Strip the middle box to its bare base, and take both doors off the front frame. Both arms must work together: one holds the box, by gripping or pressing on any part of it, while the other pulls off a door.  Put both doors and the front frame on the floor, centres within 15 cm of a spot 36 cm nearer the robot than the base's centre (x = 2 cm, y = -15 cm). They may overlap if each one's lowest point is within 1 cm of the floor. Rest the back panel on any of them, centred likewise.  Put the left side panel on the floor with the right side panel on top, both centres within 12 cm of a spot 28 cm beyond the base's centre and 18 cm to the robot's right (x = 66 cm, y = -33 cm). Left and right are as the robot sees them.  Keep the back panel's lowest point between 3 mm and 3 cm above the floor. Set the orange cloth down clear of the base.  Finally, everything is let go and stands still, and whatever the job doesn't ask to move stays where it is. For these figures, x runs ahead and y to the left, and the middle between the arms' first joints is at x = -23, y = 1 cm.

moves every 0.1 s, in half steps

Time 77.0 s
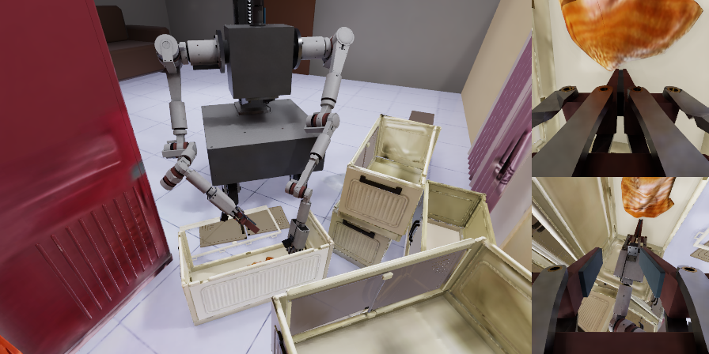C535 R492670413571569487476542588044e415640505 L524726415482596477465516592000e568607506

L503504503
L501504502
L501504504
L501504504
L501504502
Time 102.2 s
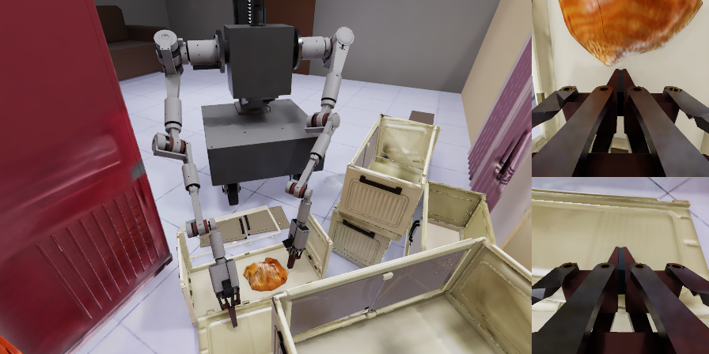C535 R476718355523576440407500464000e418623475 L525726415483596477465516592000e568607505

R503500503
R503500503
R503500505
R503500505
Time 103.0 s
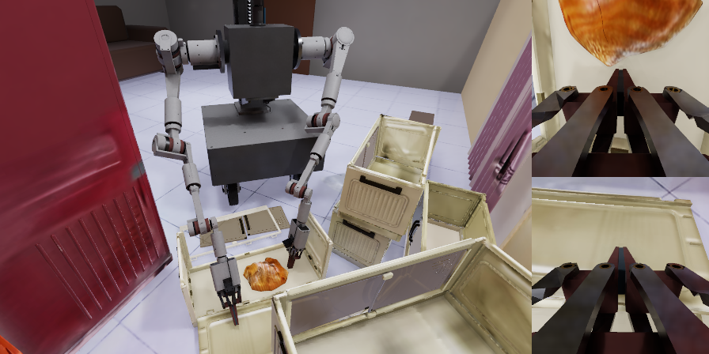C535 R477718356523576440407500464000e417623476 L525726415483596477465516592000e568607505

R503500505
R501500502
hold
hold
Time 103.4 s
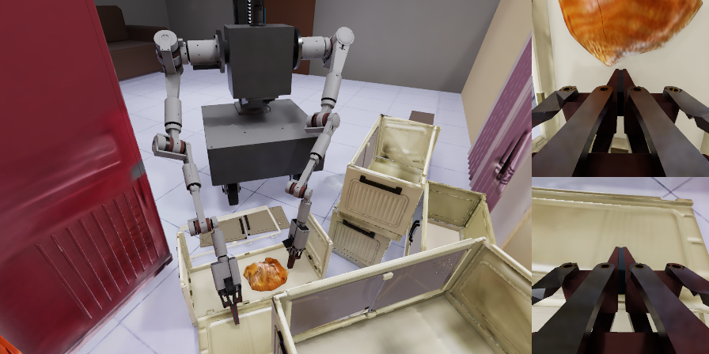C535 R478718356523576440407500464000e417624476 L525726415483596477465516592000e568607505

L501502502
L500502502
L500504502
L501504502
L501502502
hold
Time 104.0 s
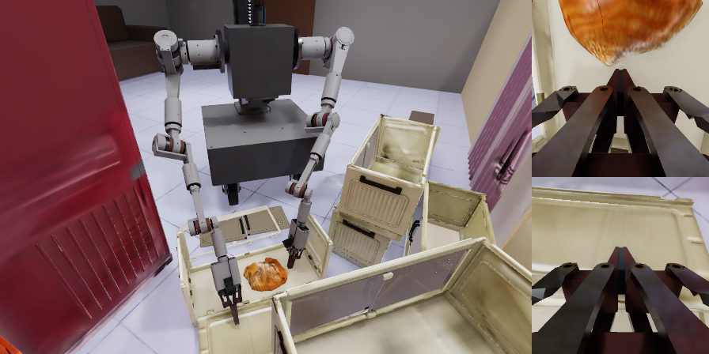C535 R477718356523576440407500464000e417624476 L525726415483596477465516592000e568607505

L501504504
L499502504
hold
L501504502
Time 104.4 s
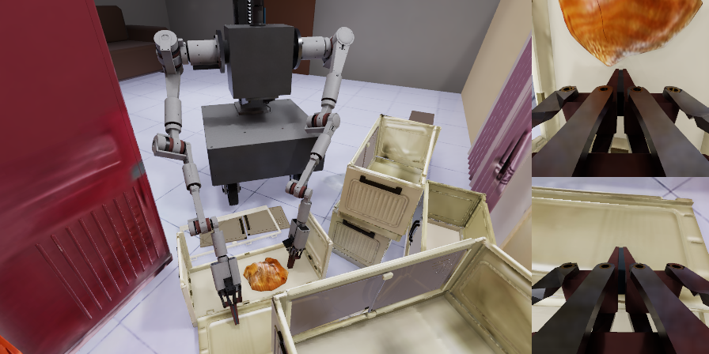C535 R477718356523576440407500464000e417624476 L525726415483596477465516592000e568607506

hold
hold
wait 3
R500502500
hold
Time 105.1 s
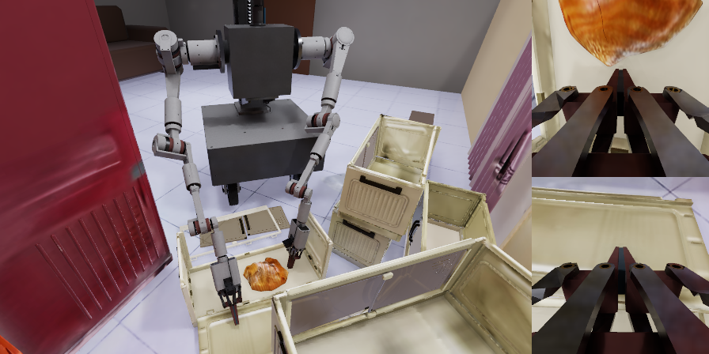C535 R477718356523576440407500464000e417624476 L525726415483596477465516592000e568607505

R500502502
R500504502
hold
hold
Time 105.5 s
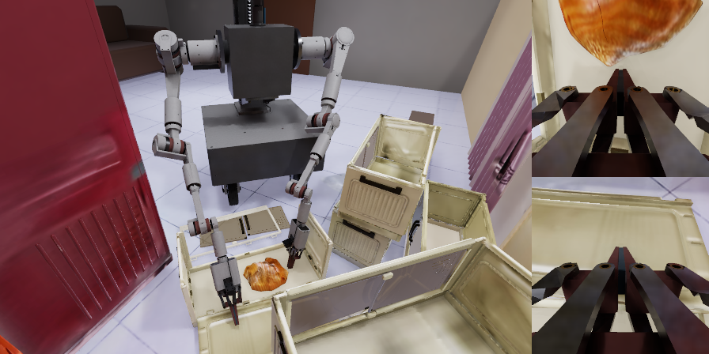C535 R477718356523576439407500464000e417624476 L525726415483596477465516592000e568607505

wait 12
R500502500
hold
R500502500
hold
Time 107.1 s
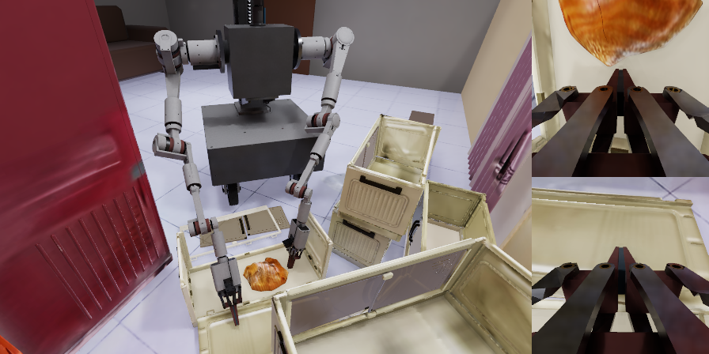C535 R478718356524576439407500464000e418623476 L525726415483596477465516592000e568607505

R500502500
R500504500
hold
hold
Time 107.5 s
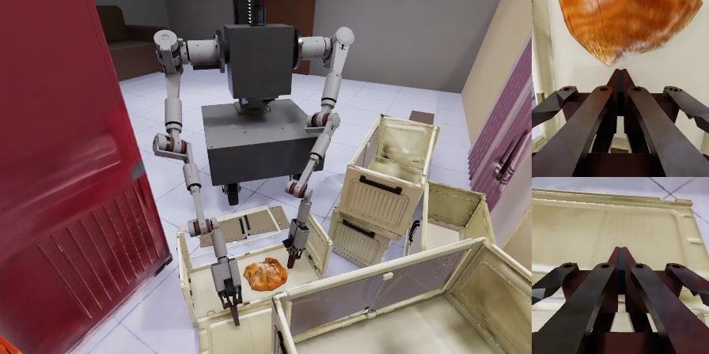C535 R478718355524576439407500464000e418623476 L525726415483596477465516592000e568607505

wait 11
R499502506
R500500508
R501502511
R501502511
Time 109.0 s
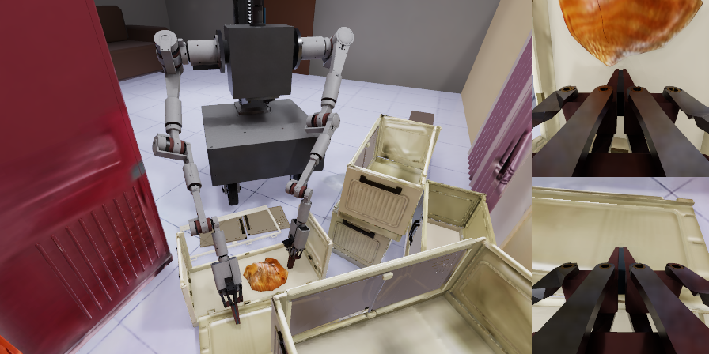C535 R478718357524576439407500464000e417624477 L525726415483596477465516592000e568607505

R500502506
R503502505
R502502507
R502502507
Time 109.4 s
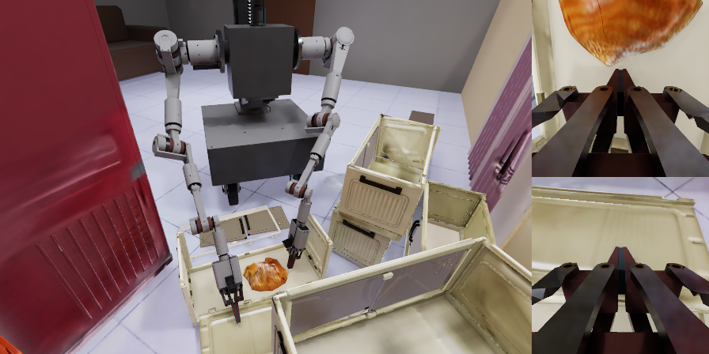C535 R479718358524576439407500464000e416625477 L525726415483596477465516592000e568607505

R502502507
R500500506
R500500506
R501502504
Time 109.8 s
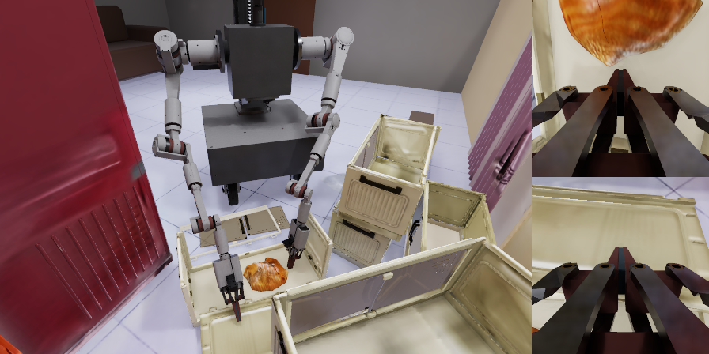C535 R479718359524576439407500464000e416626478 L525726415483596477465516592000e568607505

R501502504
R501502504
R502502507
R502502507
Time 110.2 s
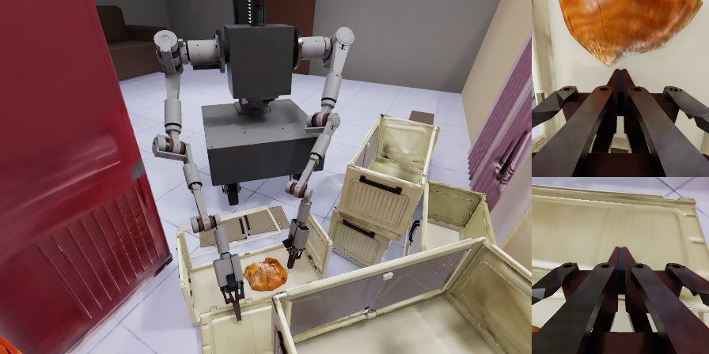C535 R479718359524576439407500464000e416626479 L525726415483596477465516592000e568607505

R501502504
R501502504
R502500507
R502502507
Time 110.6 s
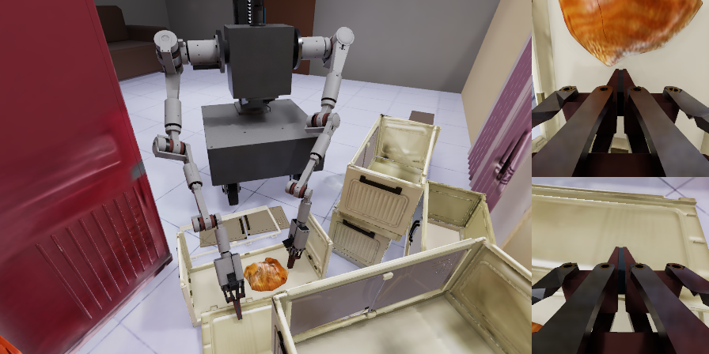C535 R480718360524576439407500464000e415627479 L525726415483596477465516592000e568607505

R501502504
hold
hold
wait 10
R501500504
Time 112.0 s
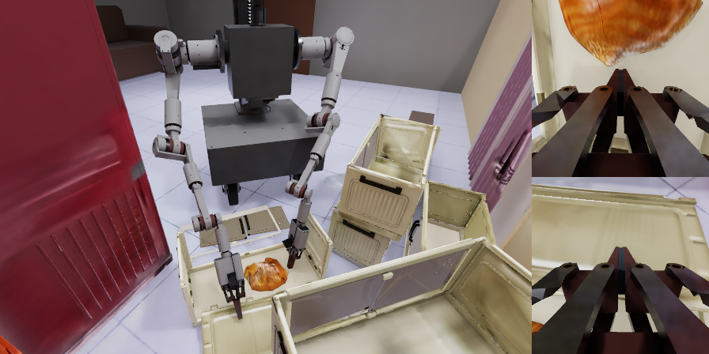C535 R480718360524576439407500464000e415627480 L525726415483596477465516592000e568607505

R502500509
R501500511
R501500511
R501500511
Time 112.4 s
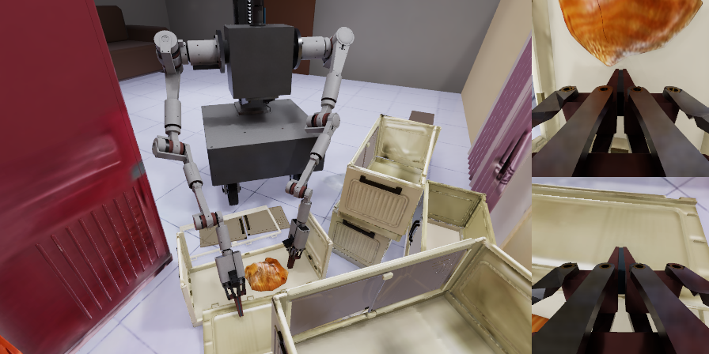C535 R480718363524575439407500464000e414629481 L525726415483596477465516592000e568607505

R501500511
R499500512
R497500512
R497500512
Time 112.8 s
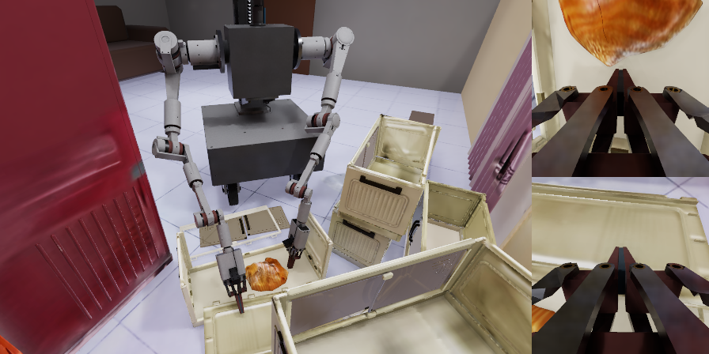C535 R481718365524575439407500464000e413630483 L525726415483596477465516592000e568607505

R498498510
R497500505
R497500505
R496500507
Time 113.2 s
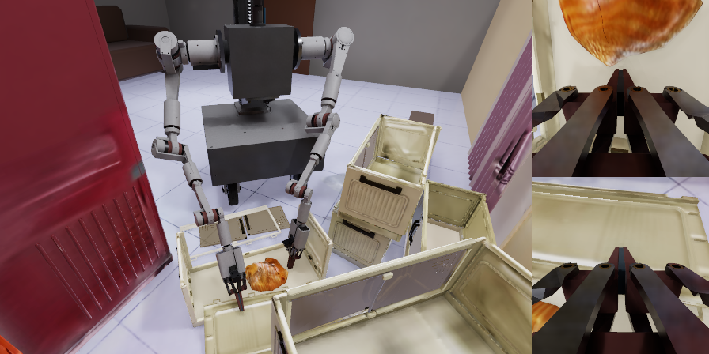C535 R481717367524575439407500464000e412631485 L525726415483596477465516592000e568607505

R496500507
R499500506
R497500505
R497500505
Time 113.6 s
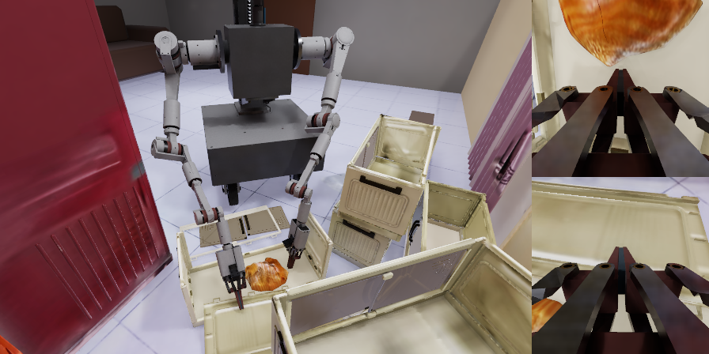C535 R480717368524575439407500464000e410632486 L525726415483596477465516592000e568607505

R497500505
R497500505
R497500503
R499500504
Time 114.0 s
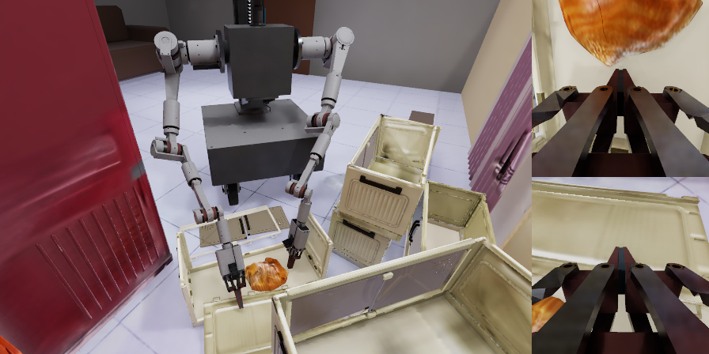C535 R480717369524575439407500464000e409633487 L525726415483596477465516592000e568607505

R499500504
R497500503
R497500505
R497500505
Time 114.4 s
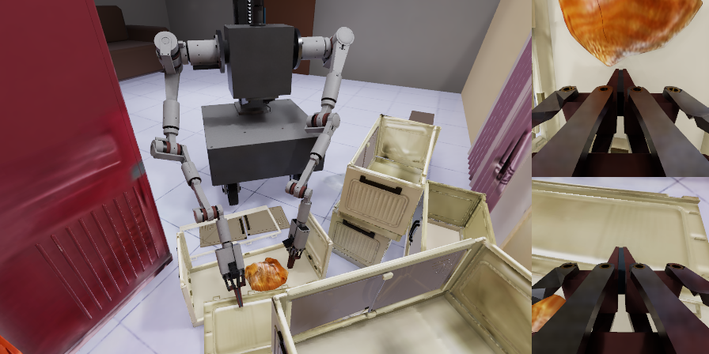C535 R480717370524575439407500464000e409633487 L525726415483596477465516592000e568607505

R497502505
R497500503
R497500503
hold
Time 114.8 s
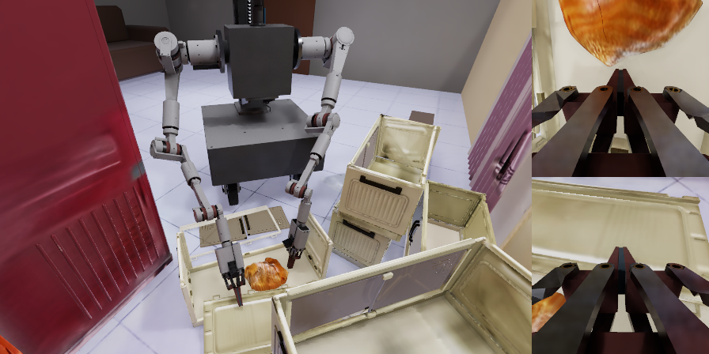C535 R479717371524575439407500464000e408634488 L525726415483596477465516592000e568607505

hold
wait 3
R497500503
R497500505
R496502507
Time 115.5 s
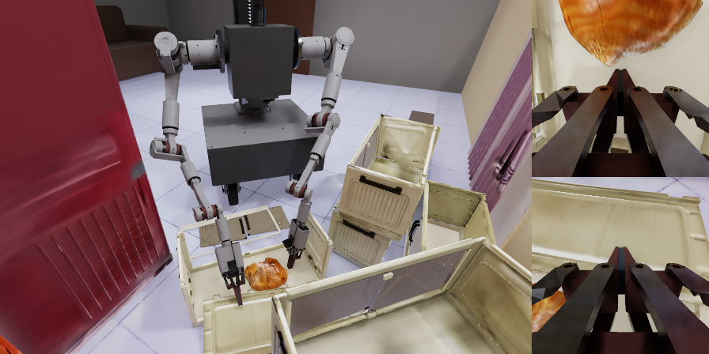C535 R479717371524575439407500464000e407634489 L525726415483596477465516592000e568607505

R496500507
R496500509
R496502509
R498502508
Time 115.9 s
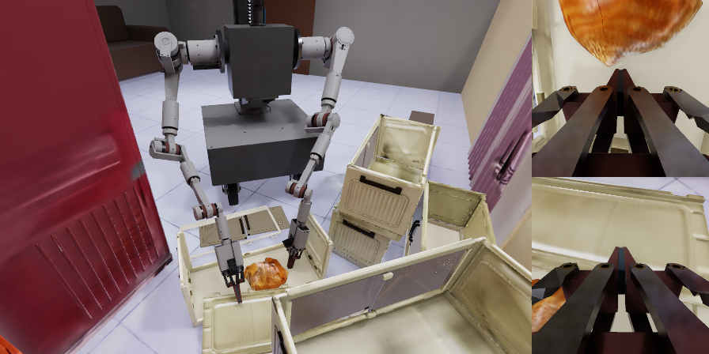C535 R478717373524575439407500464000e406635490 L525726415483596477465516592000e568607505

R496500507
R496500509
R496502509
R496500507
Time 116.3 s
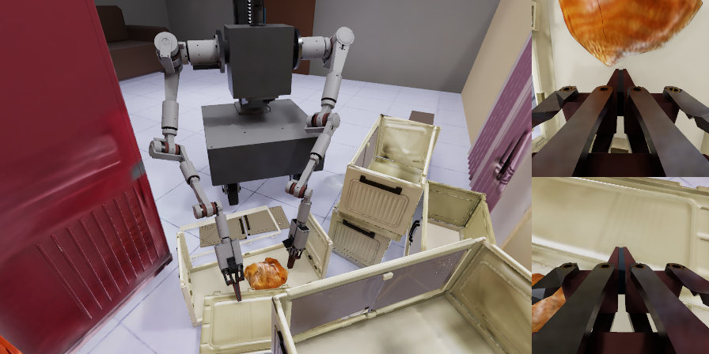C535 R478717375524576439407500464000e405636492 L525726415483596477465516592000e568607505

R496500507
R497496503
R498494501
R498492500
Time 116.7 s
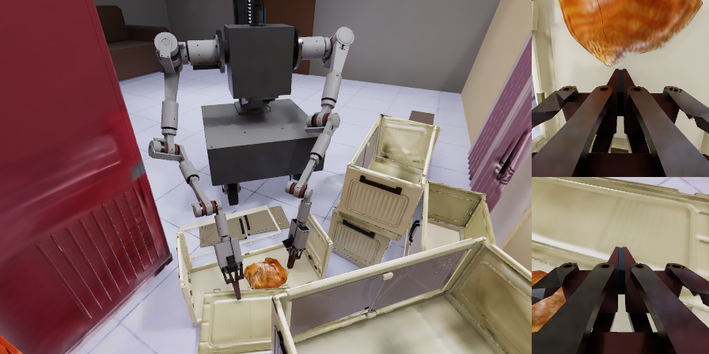C535 R477716376524576439407500464000e404636493 L525726415483596477465516592000e568607505

R500490498
R500490498
R499490498
R500486498
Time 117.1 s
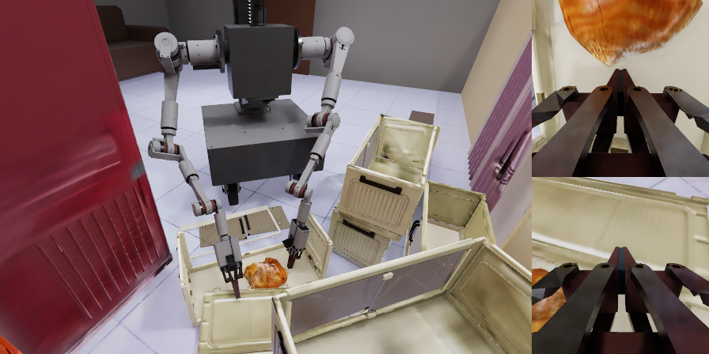C535 R477716377523576440407500464000e404636493 L525726415483596477465516592000e568607505

R500482498
R500476498
R499470496
R501480496
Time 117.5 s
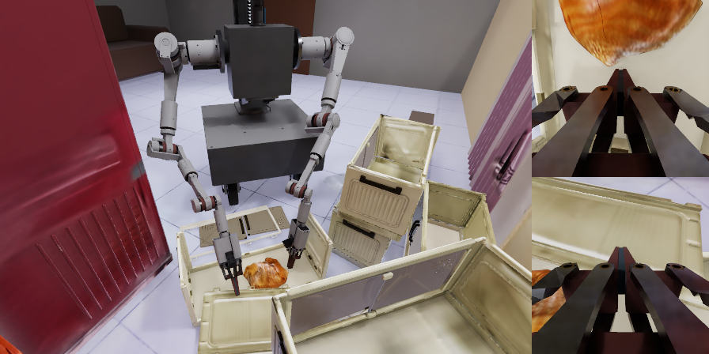C535 R477712377523577440407500464000e402636493 L525726415483596477465516592000e568607505

R501492496
R501496496
R500496498
R500496498
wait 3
L500502502
L500502502
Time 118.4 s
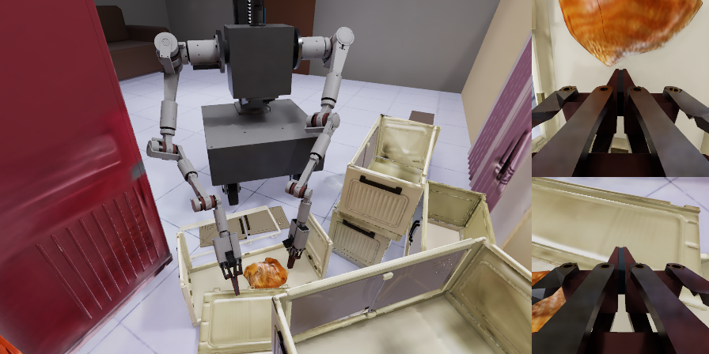C535 R476711377523576440407500464000e402636493 L525726415483596477465516592000e568607505

L501502504
L501504502
L501504502
hold
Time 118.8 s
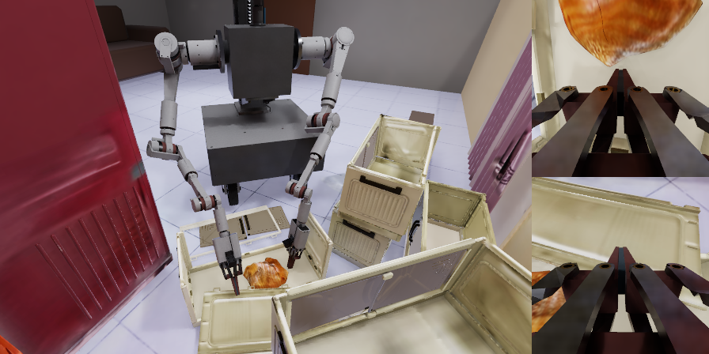C535 R476711377523576440407500464000e402636493 L525726415483596477465516592000e568607505

L501504502
hold
hold
hold
